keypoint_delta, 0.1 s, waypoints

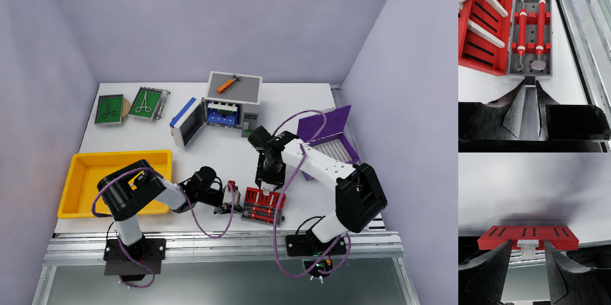R 145 872 361, 2 100 8, 98 -1 -19, 43. L 47 934 297, 91 37 -17, -19 1 -98, 14. Camera 956, 1 87 49, 100 -1 0

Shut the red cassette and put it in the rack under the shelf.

R500500500508500498492500502 L500499500503501514497501487
